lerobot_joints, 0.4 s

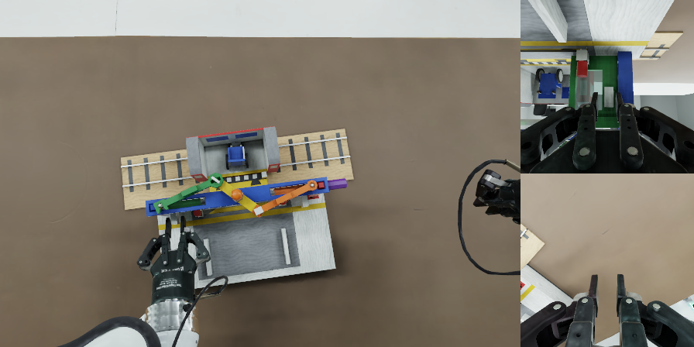R joints 92 -50 -66 -114 -43 88 73, 494 -384 259, 0 0 -100, -59 -81 0, 20. L joints 66 46 -114 -156 113 104 61, 463 176 141, 86 11 -50, -13 99 0, 26. Camera 454 15 873, 15 -1 -99, 0 -100 1
{"right_j1.pos": 92.3, "right_j2.pos": -49.9, "right_j3.pos": -65.8, "right_j4.pos": -114.4, "right_j5.pos": -43.4, "right_j6.pos": 88.4, "right_j7.pos": 73.1, "right_grip.pos": 23, "left_j1.pos": 66.2, "left_j2.pos": 45.7, "left_j3.pos": -113.5, "left_j4.pos": -155.8, "left_j5.pos": 113.3, "left_j6.pos": 103.7, "left_j7.pos": 61.1, "left_grip.pos": 29}

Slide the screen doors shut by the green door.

{"right_j1.pos": 92.3, "right_j2.pos": -49.9, "right_j3.pos": -65.8, "right_j4.pos": -114.4, "right_j5.pos": -43.4, "right_j6.pos": 88.4, "right_j7.pos": 73.1, "right_grip.pos": 22, "left_j1.pos": 60.7, "left_j2.pos": 42.9, "left_j3.pos": -110.6, "left_j4.pos": -153.0, "left_j5.pos": 112.4, "left_j6.pos": 103.3, "left_j7.pos": 59.3, "left_grip.pos": 29}
